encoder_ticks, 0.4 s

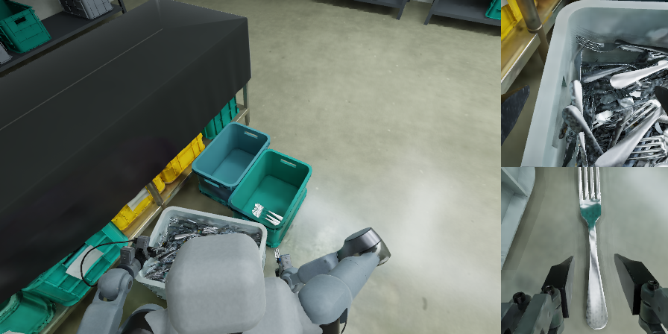R joints -8 43 -97 100 104 16 44, 318 -218 51, 42 2 -91, 6 -100 0, 37. L joints 105 -45 -56 -125 -44 36 7, 413 337 361, 77 -20 -61, -26 -97 -1, 101. Camera -107 -56 1471, 62 -4 -79, -10 -99 -3
1954,2541,942,3188,3227,2230,2547,37,3247,1534,1410,621,1544,2456,2125,101

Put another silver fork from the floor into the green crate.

1939,2573,954,3122,3246,2221,2513,38,3247,1534,1410,621,1544,2456,2125,101
